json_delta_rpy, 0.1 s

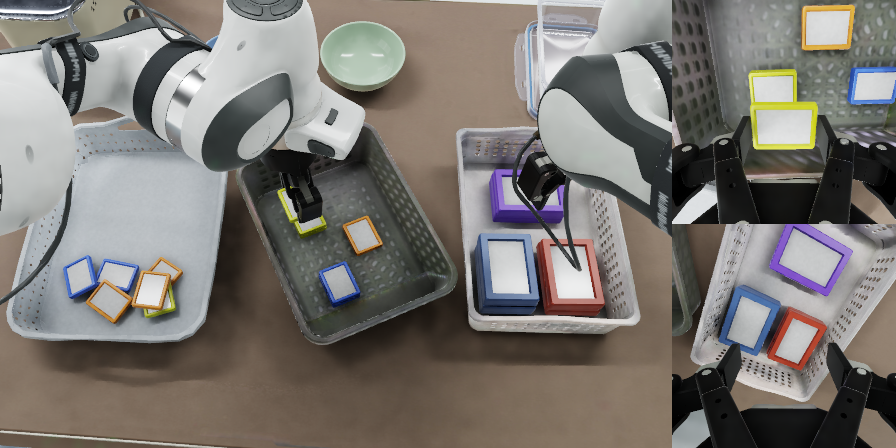R 453 -237 170, 0 0 -100, 47 -88 0, 77. L 468 92 87, -2 -3 -100, -89 -45 3, 57. Camera 11 -2 858, 48 4 -88, 8 -100 -1

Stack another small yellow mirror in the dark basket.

{"left": {"position": {"x": 0.7, "y": -1.0, "z": -4.5}, "rotation": {"roll": 0.1, "pitch": -0.2, "yaw": 0.1}, "grip": 0.48}}
